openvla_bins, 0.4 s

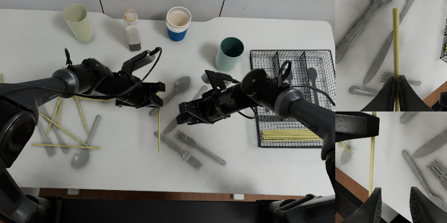R 48 21 749, -65 32 69, 75 11 65, 28. L -27 -25 792, 66 25 71, 75 -22 -62, 4. Camera 845, 2 -33 -94

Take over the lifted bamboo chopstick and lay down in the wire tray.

113 126 126 126 126 141 71 128 128 128 128 128 128 0
